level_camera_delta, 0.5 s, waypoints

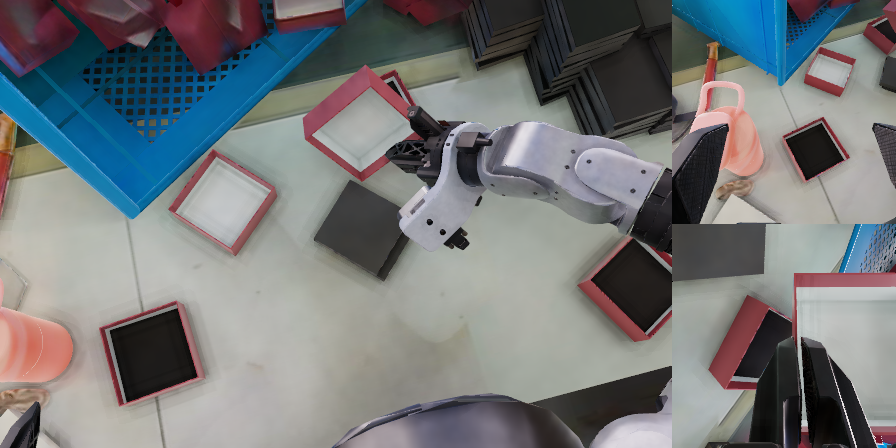R 63 610 239, -60 73 32, -68 -68 28, 2. L -252 449 -7, 11 58 81, 99 -1 -13, 82. Camera 714, 0 96 26, 100 0 0

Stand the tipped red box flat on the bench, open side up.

R529507493430573532498 L500500500500500500500
